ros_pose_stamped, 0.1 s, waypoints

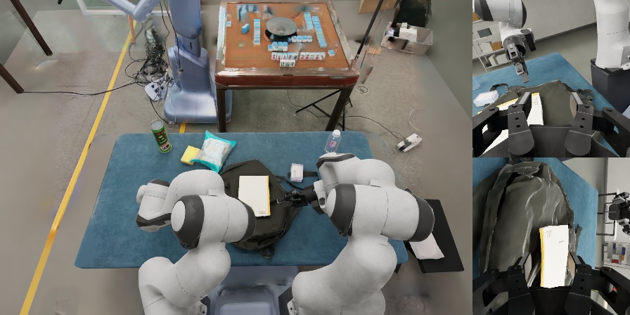R 390 -177 116, -4 84 -53, 3 54 84, 48. L 331 90 177, -15 -95 -26, -95 22 -24, 49. Camera -80 41 1226, 54 -1 -84, -3 -100 0
right_pose: {position: {x: 0.3896, y: -0.1767, z: 0.1164}, orientation: {x: -0.005, y: -0.876, z: -0.482, w: 0.025}}
right_gripper: {position: 0.0477}
left_pose: {position: {x: 0.3307, y: 0.0905, z: 0.1772}, orientation: {x: 0.436, y: -0.663, z: 0.449, w: 0.409}}
left_gripper: {position: 0.0491}

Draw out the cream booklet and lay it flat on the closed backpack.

right_pose: {position: {x: 0.3876, y: -0.2366, z: 0.1764}, orientation: {x: -0.006, y: -0.874, z: -0.486, w: 0.027}}
right_gripper: {position: 0.0471}
left_pose: {position: {x: 0.3317, y: 0.0902, z: 0.1778}, orientation: {x: 0.435, y: -0.665, z: 0.450, w: 0.407}}
